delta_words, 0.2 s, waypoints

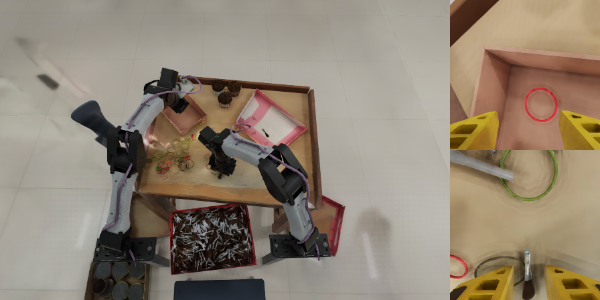R 8 956 395, -1 100 -2, 92 0 -38, 23. L -181 897 697, 14 83 55, 74 28 -61, 47. Camera 970, 2 89 46, 100 -2 0

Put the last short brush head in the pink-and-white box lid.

R down 1 away 1 tipaway 0 open 1 L left 1 up 32 near 2 tipaway 2 close 1
